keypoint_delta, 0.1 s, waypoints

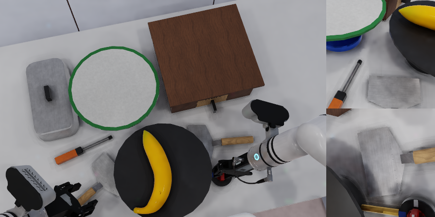R 144 985 174, -43 90 -9, 90 43 -5, 24. L -181 942 116, 48 80 37, 73 -13 -67, 51. Camera 1024, 0 94 33, 100 0 0

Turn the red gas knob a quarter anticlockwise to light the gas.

R500499500496498499504502499 L487516493507495501502494510
